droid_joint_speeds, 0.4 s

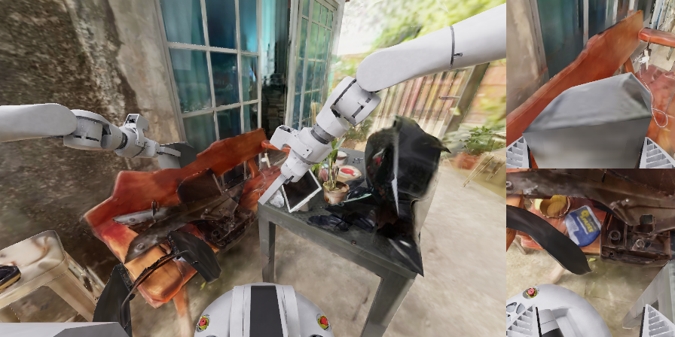R joints 49 -46 -131 -116 110 -40 4, 257 -24 212, 28 45 -85, 86 -52 0, 91. L joints -39 80 129 -102 -101 24 14, 475 392 262, 84 -9 -53, -11 -99 0, 99. Base. Camera -239 23 548, 89 1 -45, 0 -100 -2

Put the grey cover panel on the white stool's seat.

[0.00, 0.00, 0.00, 0.00, 0.00, 0.00, 0.00, 0.24, 0.00, 0.00, 0.00, 0.00, 0.00, 0.00, 0.00, 0.27, -0.031, 0.029, 0.100]
